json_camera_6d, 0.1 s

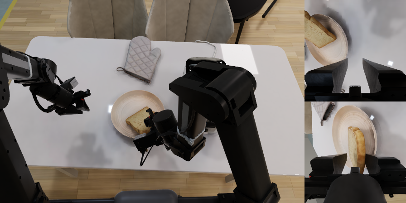R -8 88 755, -43 -14 89, 40 86 32, 40. L -249 33 723, 40 42 81, -91 32 28, 30. Camera 791, 2 -50 -86
{"right": {"position": [-0.008, 0.088, 0.755], "rotation": [0.810, -0.496, 0.314, 0.400, 0.857, 0.324], "gripper": 0.040}, "left": {"position": [-0.249, 0.033, 0.723], "rotation": [0.136, 0.850, -0.509, -0.905, 0.315, 0.285], "gripper": 0.030}}

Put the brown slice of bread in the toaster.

{"right": {"position": [-0.015, 0.072, 0.749], "rotation": [0.810, -0.499, 0.309, 0.407, 0.857, 0.316], "gripper": 0.034}, "left": {"position": [-0.249, 0.033, 0.723], "rotation": [0.137, 0.849, -0.510, -0.905, 0.316, 0.284], "gripper": 0.030}}
